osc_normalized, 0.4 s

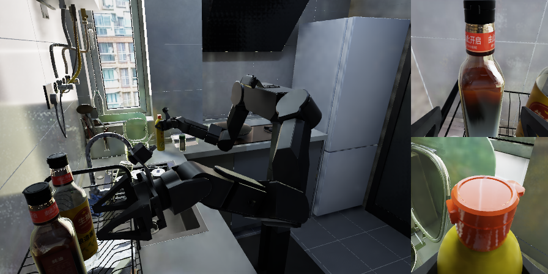R 502 -648 174, 63 -73 -28, -76 -65 1, 52. L 745 526 384, 97 17 -16, 18 -98 -1, 73. Base. Camera 686 893 649, -29 -89 -34, -95 31 0

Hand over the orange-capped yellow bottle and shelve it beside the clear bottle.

[0.005, -0.004, -0.009, 0.006, 0.012, -0.001, 0.78, 0.000, 0.000, 0.000, 0.000, 0.000, 0.000, -0.48, 0.000, 0.000, 0.000]
